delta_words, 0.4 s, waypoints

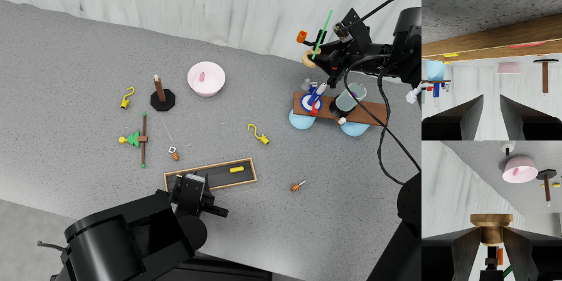R 249 503 410, -69 51 51, -60 -1 -80, 25. L -14 655 157, 26 35 90, -96 1 28, 24. Camera 743, 2 93 36, 100 -2 0

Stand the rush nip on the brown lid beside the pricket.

R right 158 down 18 near 44 tipaway 2 cw 4 tipleft 4 close 20 L right 0 tipaway 0 close 1
